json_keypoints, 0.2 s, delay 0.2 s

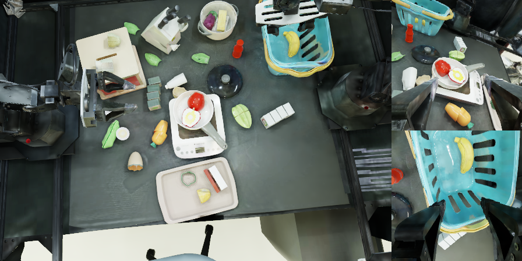R 147 -245 182, 16 -30 -94, -14 -95 28, 46. L 5 163 187, 2 -98 -21, -92 -10 38, 60. Camera -219 24 783, 21 -1 -98, -9 -100 -1
{"right": {"points": [127.3, -208.3, 294.7, 151.2, -213.0, 172.5, 142.0, -276.0, 191.2]}, "left": {"points": [2.6, 280.5, 212.3, -32.0, 159.2, 202.2, 41.8, 167.2, 171.7]}}

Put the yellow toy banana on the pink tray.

{"right": {"points": [152.8, -251.0, 258.4, 173.8, -256.4, 135.9, 164.9, -318.7, 154.7]}, "left": {"points": [2.6, 280.5, 212.3, -32.0, 159.2, 202.3, 41.8, 167.2, 171.8]}}
